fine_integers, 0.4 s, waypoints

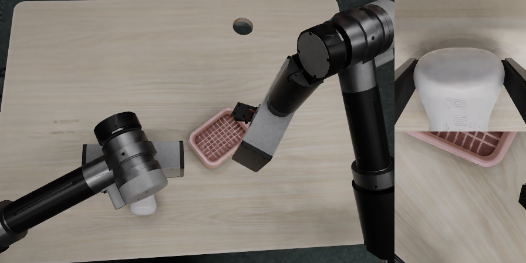R 503 -242 111, -1 1 -100, 85 -53 -1, 82. L 461 -35 28, 0 1 -100, 0 -100 -1, 51. Camera 343 -105 679, 30 -6 -95, -5 -100 5
50271,-24244,11132,-27385,-15129,65,8200,46150,-3497,2767,-31348,-43,-8,5084

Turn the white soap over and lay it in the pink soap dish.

52904,-20261,11203,-27123,-15711,19,8200,47772,-5117,7221,-34235,3374,-3424,4665
